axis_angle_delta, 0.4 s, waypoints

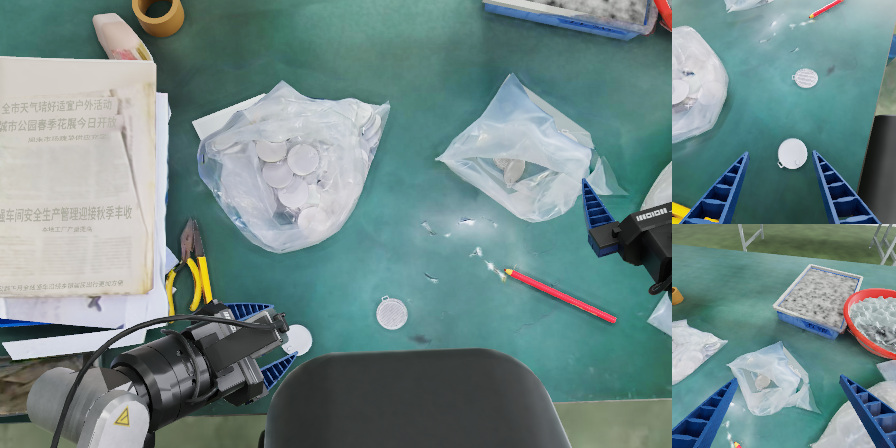R 343 -324 244, 80 19 -57, 25 -97 3, 101. L 202 79 70, 33 -64 -70, -90 -44 -2, 61. Camera 129 7 1117, 20 -1 -98, -4 -100 0

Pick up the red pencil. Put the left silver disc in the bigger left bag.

left position: -1.1 -1.4 -4.2; rotation: 0.06 0.17 -0.98 6.9; gripper: 6.1
